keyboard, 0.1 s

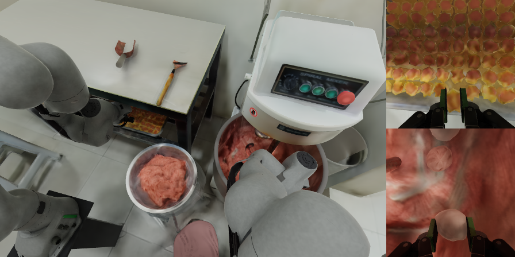R 352 901 207, -4 100 -5, 64 -2 -77, 44. L -352 810 558, 0 88 48, 97 11 -22, 21. Camera 1353, 0 85 52, 100 0 0

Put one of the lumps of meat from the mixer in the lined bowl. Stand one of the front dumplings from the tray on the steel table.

R> x1
